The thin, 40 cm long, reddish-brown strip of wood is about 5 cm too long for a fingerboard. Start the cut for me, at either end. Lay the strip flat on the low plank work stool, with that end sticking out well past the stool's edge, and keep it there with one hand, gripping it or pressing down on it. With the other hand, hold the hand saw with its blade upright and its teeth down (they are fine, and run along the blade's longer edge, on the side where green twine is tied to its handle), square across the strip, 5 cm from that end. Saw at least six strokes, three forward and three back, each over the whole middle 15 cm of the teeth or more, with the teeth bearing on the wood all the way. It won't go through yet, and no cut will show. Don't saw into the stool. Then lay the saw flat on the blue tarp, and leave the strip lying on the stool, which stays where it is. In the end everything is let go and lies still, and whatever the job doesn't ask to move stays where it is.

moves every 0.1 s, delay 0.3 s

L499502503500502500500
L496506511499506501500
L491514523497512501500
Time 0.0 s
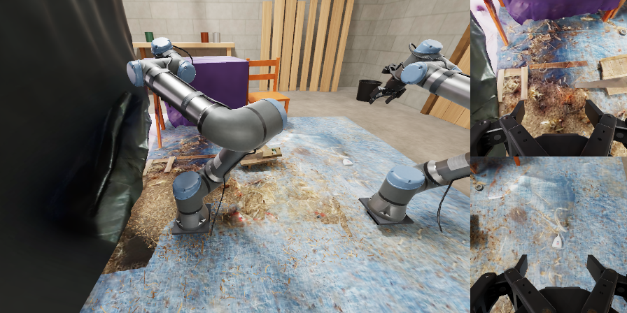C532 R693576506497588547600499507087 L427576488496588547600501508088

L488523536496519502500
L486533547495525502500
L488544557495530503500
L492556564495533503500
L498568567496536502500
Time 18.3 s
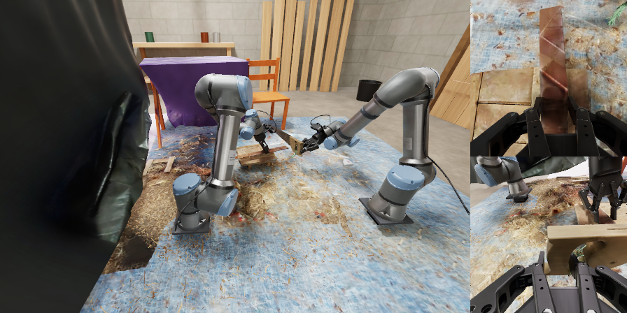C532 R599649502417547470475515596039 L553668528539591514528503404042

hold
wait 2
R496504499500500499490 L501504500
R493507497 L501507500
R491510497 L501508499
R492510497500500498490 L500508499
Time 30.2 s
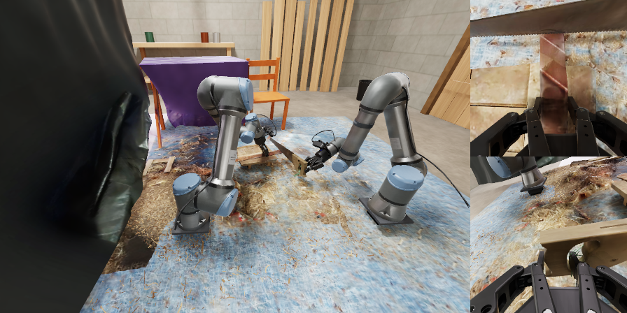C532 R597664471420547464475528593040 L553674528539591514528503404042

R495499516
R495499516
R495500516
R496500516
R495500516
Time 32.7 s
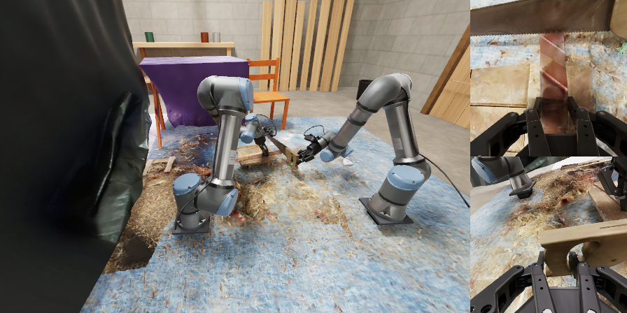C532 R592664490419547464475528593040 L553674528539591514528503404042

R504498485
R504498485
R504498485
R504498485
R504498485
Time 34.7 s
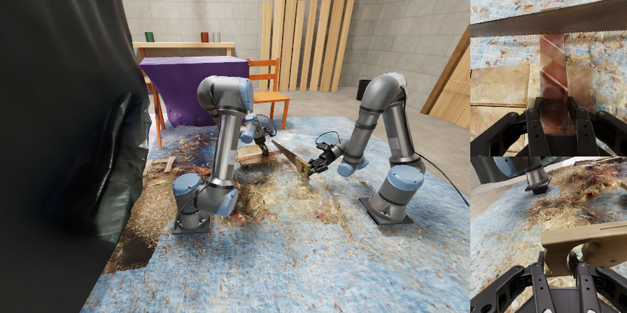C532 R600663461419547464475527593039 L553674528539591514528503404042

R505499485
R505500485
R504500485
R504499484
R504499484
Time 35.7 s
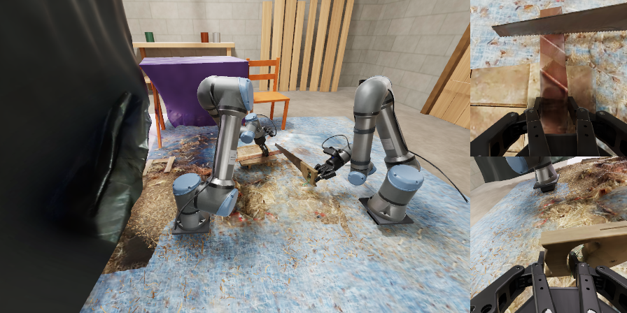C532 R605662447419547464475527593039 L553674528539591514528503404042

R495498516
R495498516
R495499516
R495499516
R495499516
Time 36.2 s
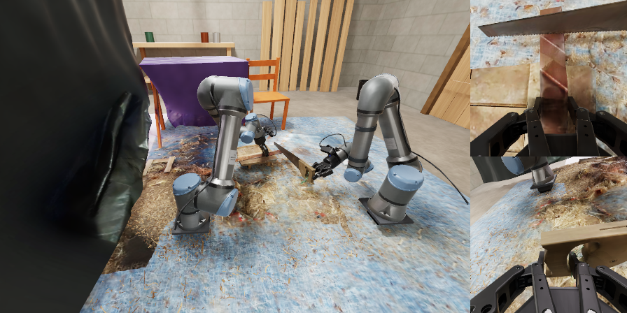C532 R602663454420547464475528593039 L553674528539591514528503404042

R495498516
R494498516
R495498516
R495499517
R495499516
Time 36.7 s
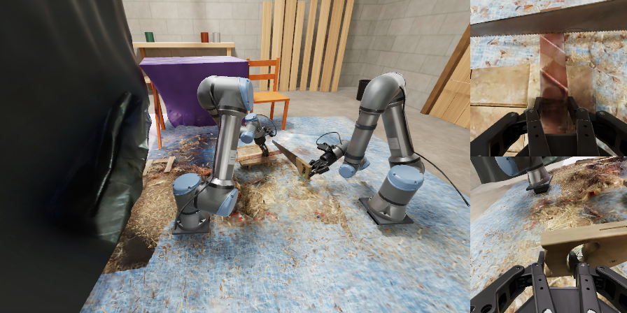C532 R600663461420547464475528593039 L553674528539591514528503404042

R494499516
R495498516
R495498517
R495498517
R495499516
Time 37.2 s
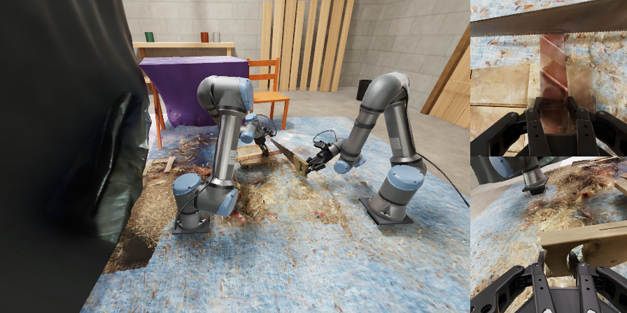C532 R598663469420547464475528593039 L553674528539591514528503404042

R495499516
R495499516
R495499516
R495500516
R495500516
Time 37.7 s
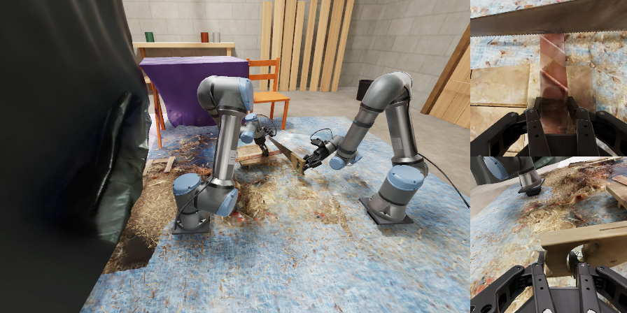C532 R596663476419547464475528593039 L553674528539591514528503404042

R495500516
R496499516
R496500516
R495500516
R495500516
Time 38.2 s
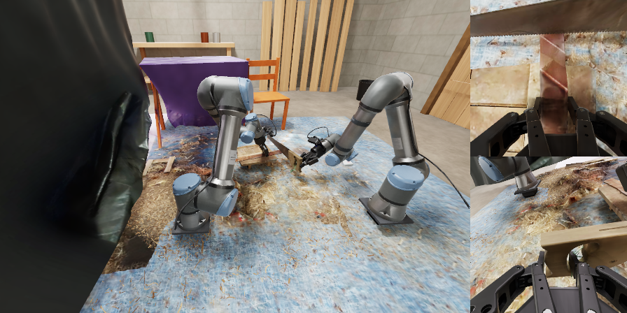C532 R594663482419547464475528593039 L553674528539591514528503404042

R495500516
R496500516
R495500516
R495500516
R495500517
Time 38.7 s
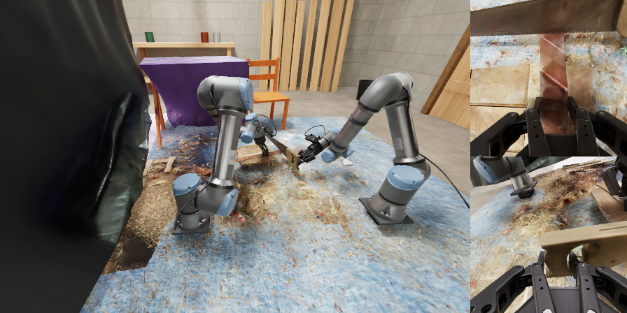C532 R592663490419547464475527593039 L553674528539591514528503404042

R496500517
R496500516
R499500504
R502500493
R504499485
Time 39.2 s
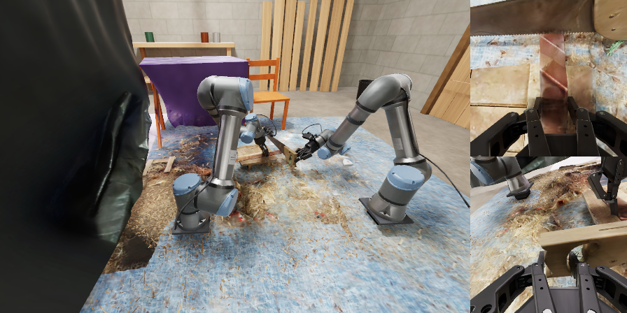C532 R590663497419547464475527593039 L553674528539591514528503404042

R504498485
R504498485
R505498485
R504498484
R504498485
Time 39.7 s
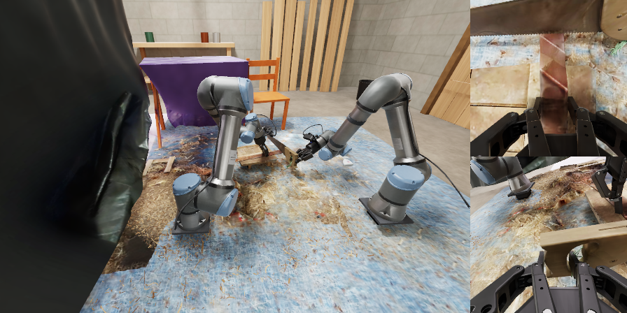C532 R591664492419547464475528593039 L553674528539591514528503404042

R504498485
R504498485
R504498485
R504498485
R505498485
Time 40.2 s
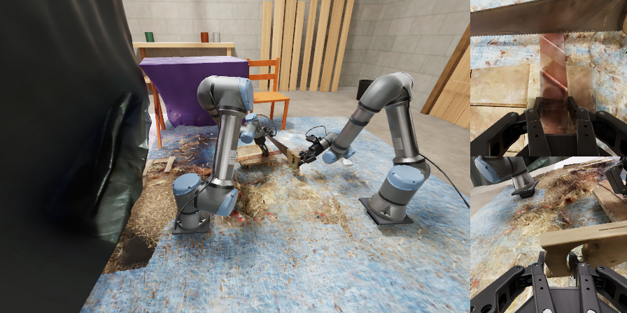C532 R593663486419547464475528593039 L553674528539591514528503404042

R504498484
R504498485
R504498485
R504498485
R504498485
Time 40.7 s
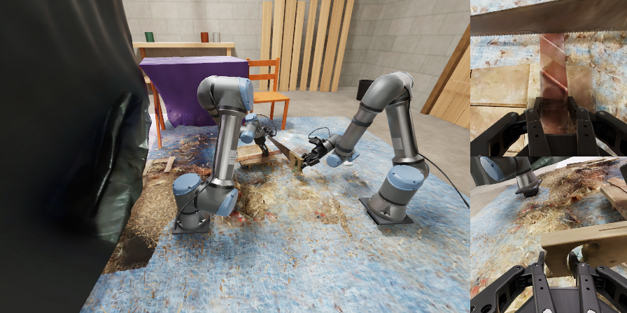C532 R595663478419547464475528593039 L553674528539591514528503404042

R504498485
R505498485
R504498485
R504498485
R504498485
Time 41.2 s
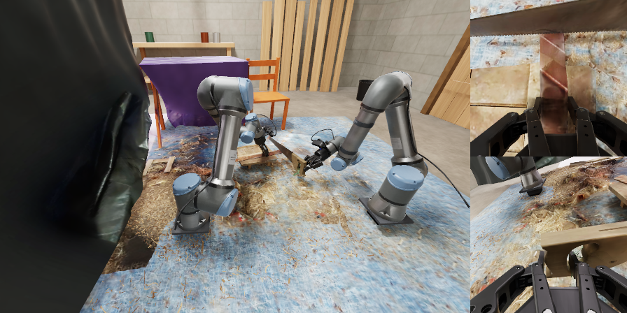C532 R597663471419547464475528593039 L553674528539591514528503404042

R504498485
R504499485
R504499484
R505499484
R505499484
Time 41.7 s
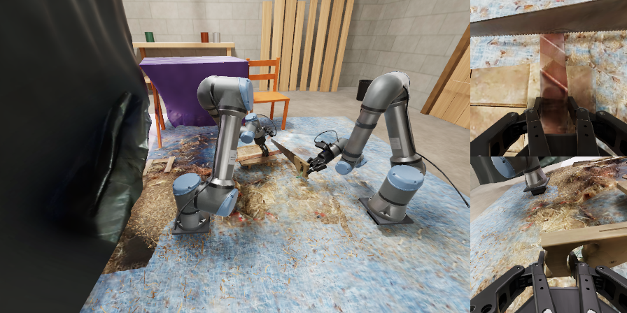C532 R599662464419547464475527593039 L553674528539591514528503404042

R504499485
R504499485
R504499485
R505500485
R504500485
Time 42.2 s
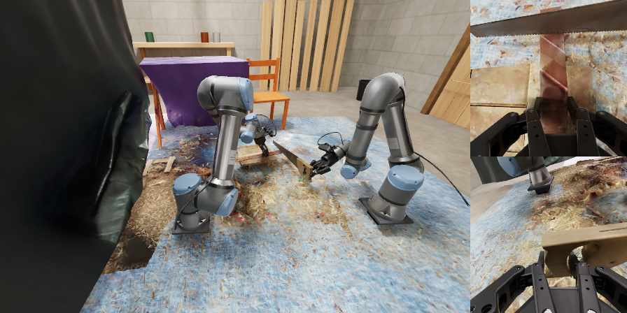C532 R601662457419547464475527593038 L553674528539591514528503404042

R504499485
R504499484
R505499484
R501500496
R498500508
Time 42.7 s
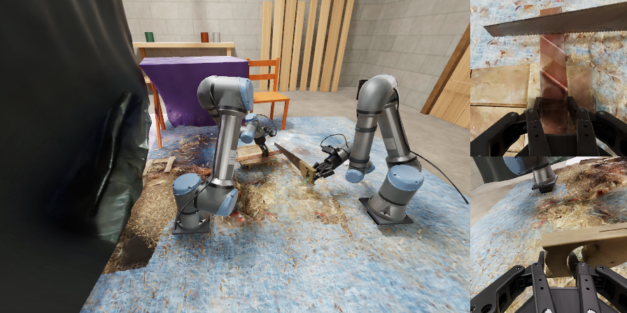C532 R604662449419547464475527593038 L553674528539591514528503404042

R495500516
R495498516
R495498516
R495498516
R495499516
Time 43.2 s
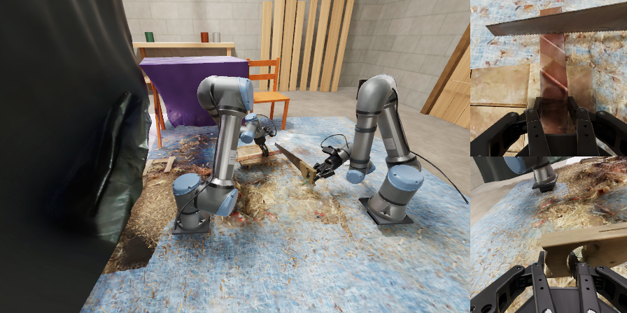C532 R603662451420547464475528593039 L553674528539591514528503404042

R495499516
R495499516
R495498516
R494498516
R495498517
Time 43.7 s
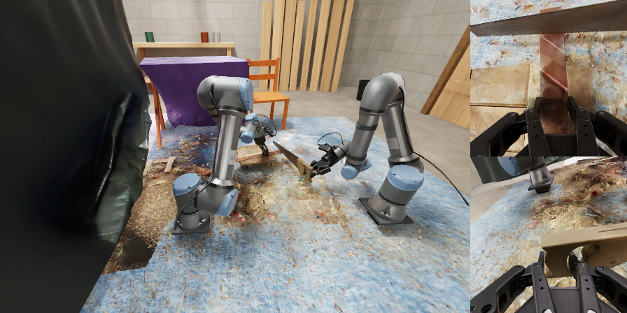C532 R601663459420547464475528593039 L553674528539591514528503404042

R495499516
R495499517
R495499516
R495499516
R495498516
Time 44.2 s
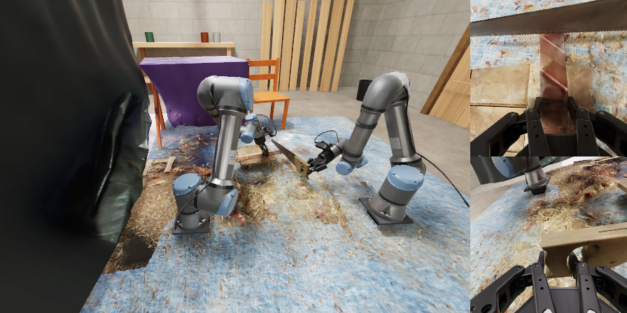C532 R599663466420547464475528593039 L553674528539591514528503404042

R495498516
R495498517
R495499516
R495499517
R495499516
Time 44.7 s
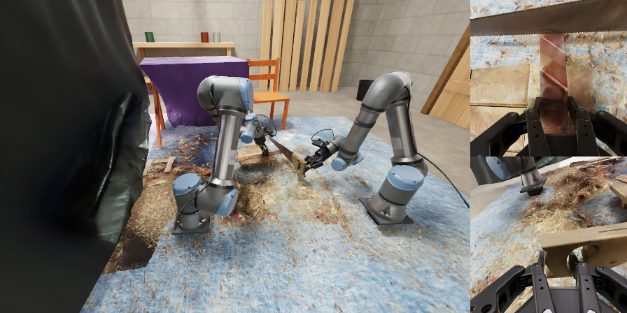C532 R597663473420547464475528593039 L553674528539591514528503404042

R495499516
R495500515
R495500516
R495500516
R495500517
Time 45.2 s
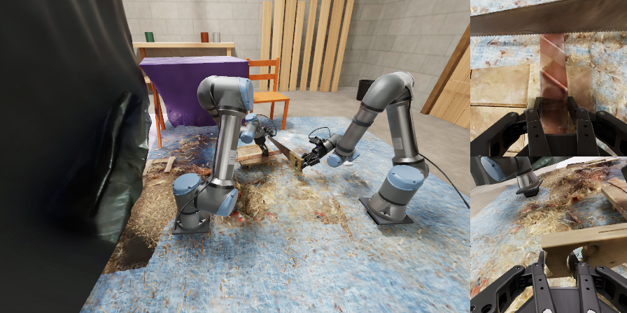C532 R595663479419547464475528593038 L553674528539591514528503404042

R496500516
R496500516
R495500516
R495500516
R495500516
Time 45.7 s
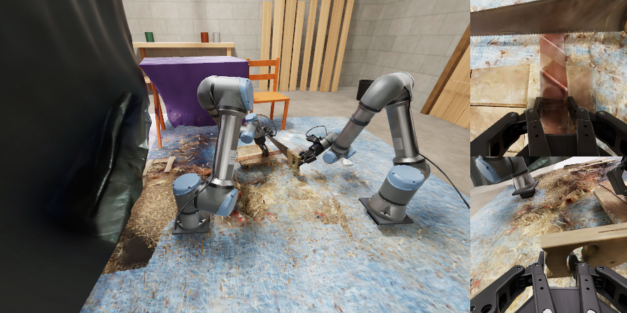C532 R593663487419547464475527593039 L553674528539591514528503404042

R496500516
R495500516
R496500515
R496500513
R497500511
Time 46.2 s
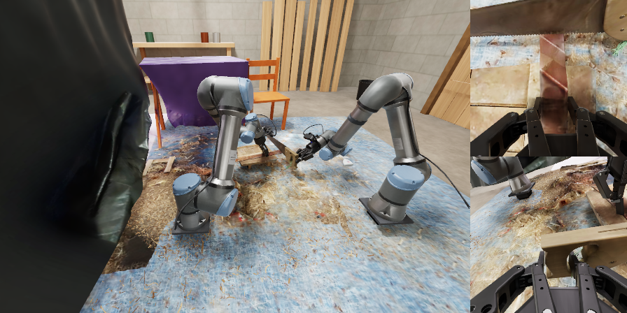C532 R590663494419547464475527593039 L553674528539591514528503404042

R498494507502500501490
R500488503504501501490
R500483501506500502490
R500482501507500502490
R499482501507500502464
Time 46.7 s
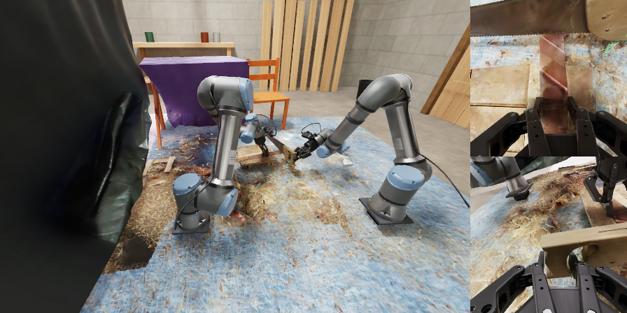C532 R589662498419547465475527593038 L553674528539591514528503404042

R499482501506500502464
R499488501504500501464
R500494501
R500498500
R499497500
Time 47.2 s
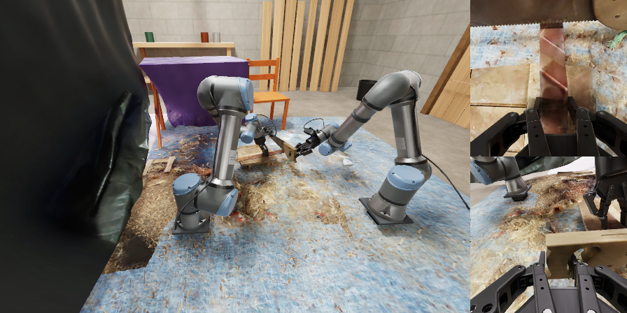C532 R589655498418548469475518595036 L553674528539591514528503404042

R499497500
R499497501
R499498501
hold
hold
hold
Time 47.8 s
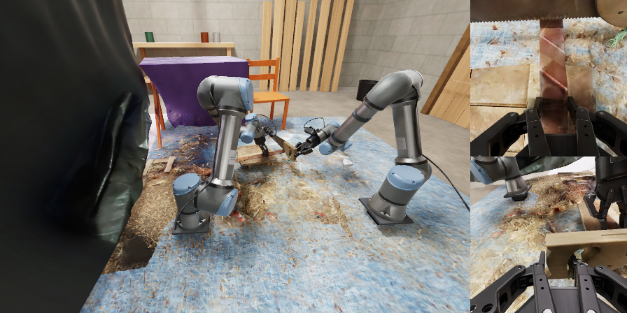C532 R589654498418548470475517595036 L553674528539591514528503404042

hold
R506501497500501497490
R524506490502503489490
R550514477503504478490
R575522465505504470490
R590527456505503467490
R589527457505501470490
R564520469503499479490
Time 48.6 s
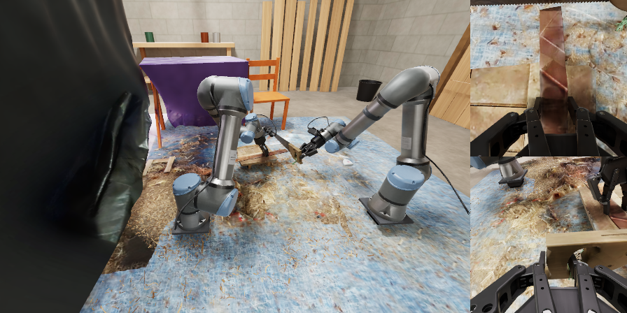C532 R601657493427563474481518597036 L553674528539591514528503404042

R531510485502499490490
R508503495
hold
hold
hold
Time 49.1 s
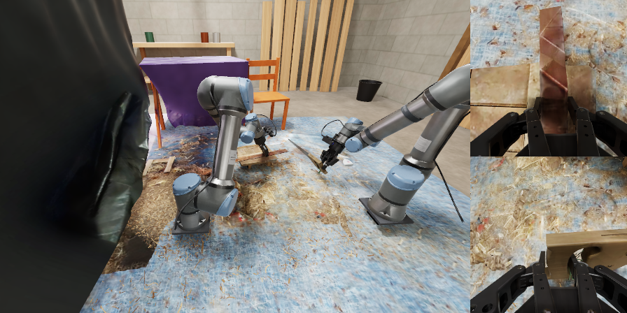C532 R629666480453586480489517598036 L553674528539591514528503404042

hold
R503507499501501492490
R505512498502502484490
R507515498504502479490
R506514498504502479490
R506514498504502479490
R505513499504502479490
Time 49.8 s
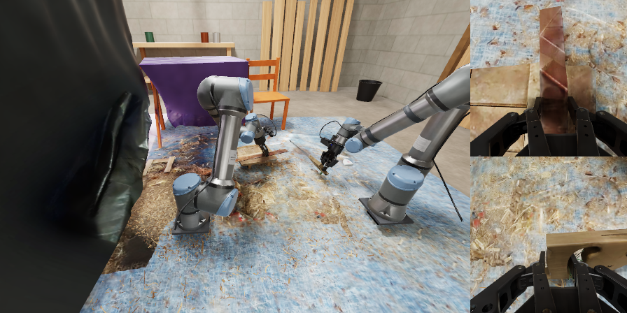C532 R631669479464591482492516598036 L553674528539591514528503404042

R505513499504501479490
R505514499504501479490
R505514499504502479490
R505514499504502480490
R503509500502502487490
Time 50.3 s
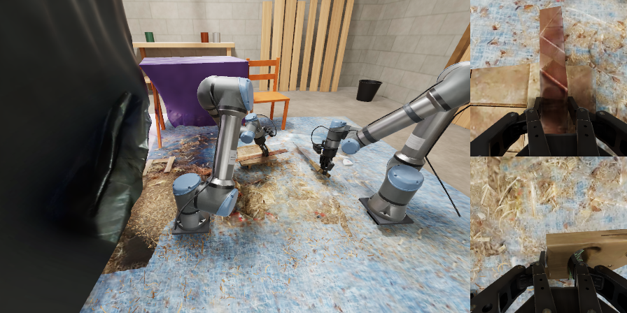C532 R634676478500599489500511599036 L553674528539591514528503404042

R502508500502501488490
R502508500502501487490
R502509499503501486490
R502508500502501487490
R502508500502501488490
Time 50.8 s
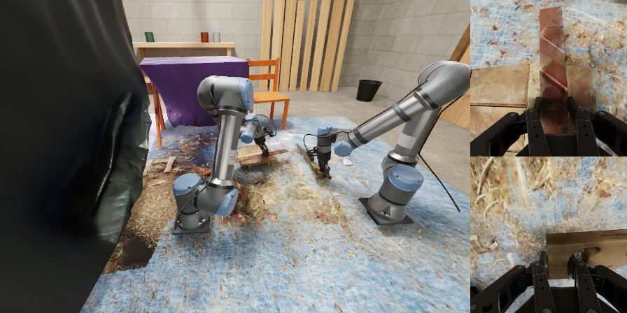C532 R635680478522597493504506600036 L553674528539591514528503404042

R502508500502501488490
R502507500502501490490
R501506500501501494490
R500505500
R501505500
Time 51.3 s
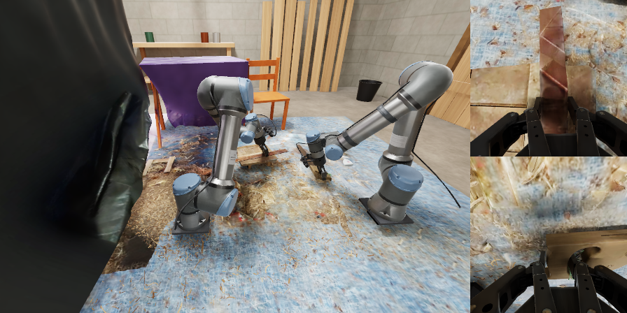C532 R636684478542591497507501600036 L553674528539591514528503404042

R501505500
R501505500
R501505500
R501504500
R501503500
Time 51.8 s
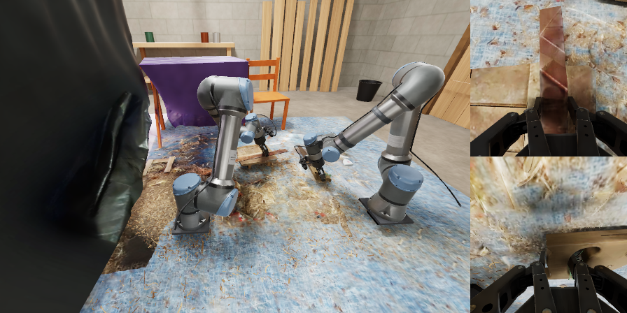C532 R636686478544590497507500600036 L553674528539591514528503404042

R501503500
R501503500
R501504500
R501503500
R501504500
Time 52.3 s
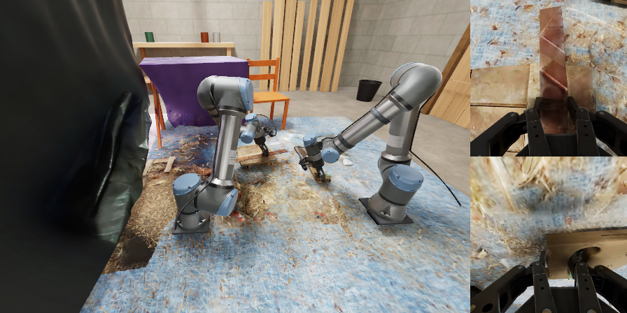C532 R636688478544590497507500600036 L553674528539591514528503404042

R502503500
R501504500
R501503500
R501504500
R501503500
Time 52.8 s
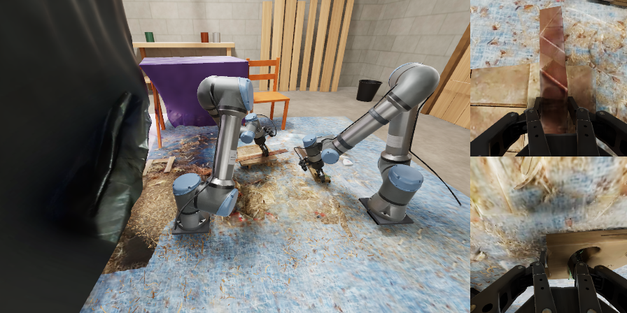C532 R636689478544590497507500600036 L553674528539591514528503404042

R501502499
hold
hold
hold
hold
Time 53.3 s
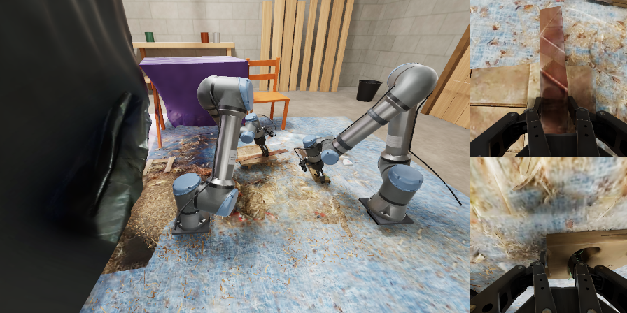C532 R636690478544590497507500600036 L553674528539591514528503404042

R501500500500500500514 L500500500500500500516
R501500500500500500513 L500500500500500500516
R501500500500500500513 L500500500500500500516
R500500500500500500507 L500500500500500500510
hold
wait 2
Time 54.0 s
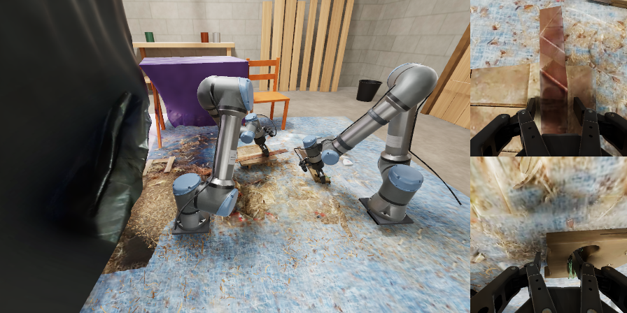C532 R637690477544590497507500600049 L553674528539591514528503404058

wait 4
R497495501 L500495500500500500512
R494489501 L500489500500500500512
R492485501 L500485500500500499511
R492485500 L500483501
R492485500 L500484501
R493487500 L500485501
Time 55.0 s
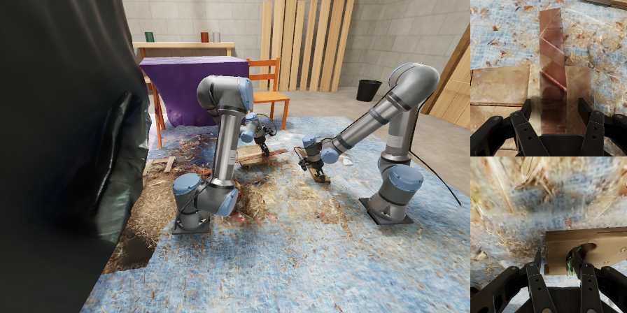C532 R635687478544590497507500600049 L553671528539591514528503404070

R494486500500500501539 L500486501501500500518
R496486500500500500539 L500485501501500500518
R496484500500500500537 L500483501500500500516
R496484500500500500524 L500483501
R496488501501500501512 L500487501
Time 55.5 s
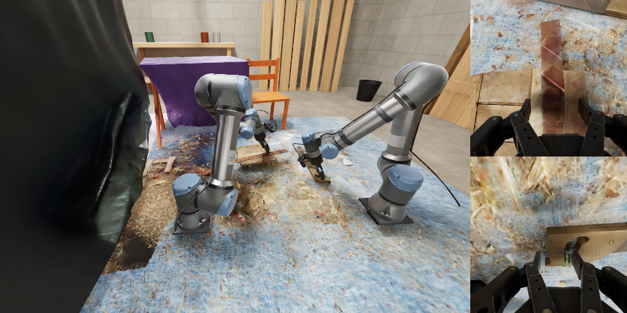C532 R633681478544590496507500600063 L553665528540591514528503404085

R497488500 L500487501
R498487500 L500485500
R498483500 L500482500
R498483501 L500482500
R498484500 L501483501
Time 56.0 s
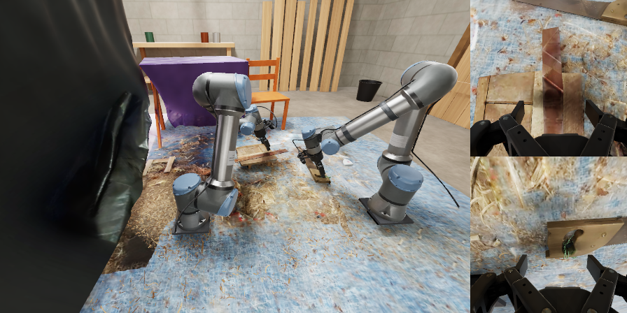C532 R632675478543590497507500600087 L553660528540591514528502404088

R499490500 L501488501
R499496500 L500494501
hold
hold
hold
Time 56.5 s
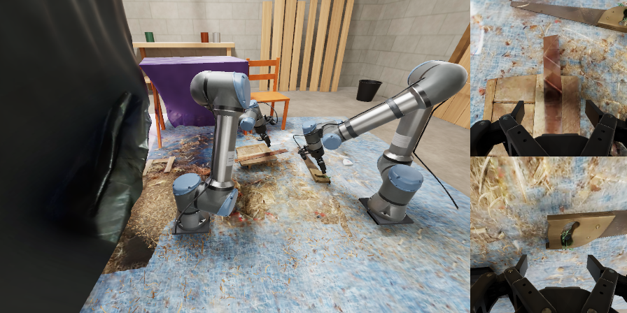C532 R632669478543590497507500600087 L553654528540591514528502404088

hold
hold
hold
hold
hold
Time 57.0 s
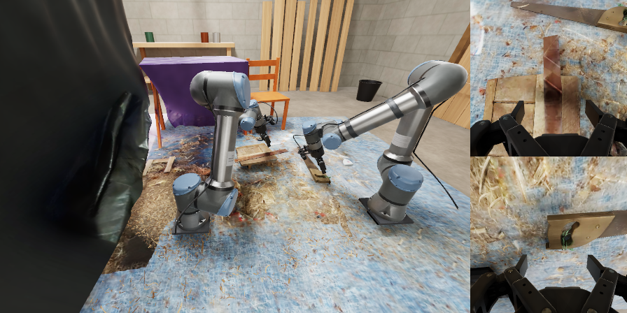C532 R631669478543590497507500600087 L553653528540591514528502404088

hold
hold
hold
hold
hold
